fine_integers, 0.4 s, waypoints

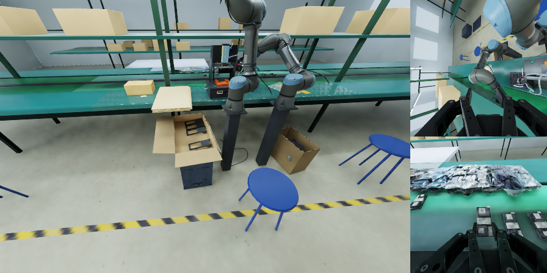R 920 -177 782, 71 -4 -71, -6 -100 0, 39. L 372 92 1393, -22 -75 -62, -1 64 -77, 62. Camera -926 608 1254, 77 -13 -63, -17 -99 0
91992,-17668,78239,28788,-877,11926,3893,37188,9212,139266,-1202,-26540,12535,6184

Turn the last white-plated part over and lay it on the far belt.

91960,-17719,76955,28759,-874,11898,0,37185,9211,139271,-1230,-26540,12525,6236
